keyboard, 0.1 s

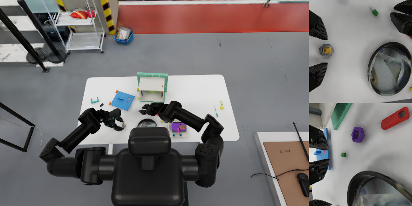R -104 1195 613, -61 70 36, -50 1 -86, 19. L -246 1237 501, 49 87 7, 13 0 -99, 47. Camera 1256, -1 87 49, 100 1 0

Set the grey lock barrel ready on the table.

L> d1 f3 w1 x1
